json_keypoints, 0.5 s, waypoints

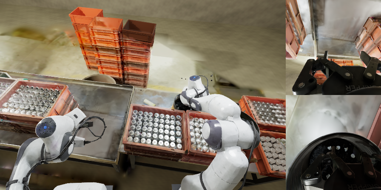R 622 -443 140, -2 -28 -96, -98 -20 8, 55. L 348 359 362, 49 0 -87, 1 100 1, 88. Camera -42 33 1126, 62 -3 -78, -2 -100 3
{"right": {"points": [623.8, -409.6, 254.9, 658.2, -435.3, 136.7, 585.1, -450.4, 142.5]}, "left": {"points": [289.1, 358.6, 466.4, 347.9, 412.9, 362.0, 347.3, 305.1, 361.3]}}

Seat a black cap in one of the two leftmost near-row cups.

{"right": {"points": [630.5, -411.9, 242.2, 667.9, -437.4, 125.0, 595.2, -452.3, 128.6]}, "left": {"points": [289.1, 358.6, 466.4, 347.9, 413.2, 362.0, 347.3, 304.8, 361.3]}}
